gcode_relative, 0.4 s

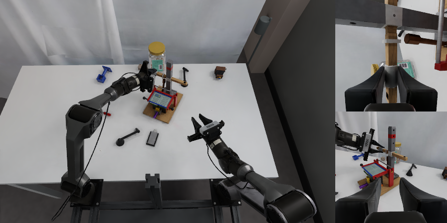R 259 -172 197, 88 44 -16, 44 -90 -1, 29. L 547 21 152, 71 -60 -38, -36 16 -92, 20. Camera -142 -38 951, 50 -1 -87, -1 -100 1

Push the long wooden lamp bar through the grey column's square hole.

T1 G91 G1 X0.0 Y0.0 Z0.0 A0.0 B0.0 C0.0 S29.4
T2 G91 G1 X-4.3 Y-8.3 Z0.6 A0.0 B0.0 C0.0 S0.0
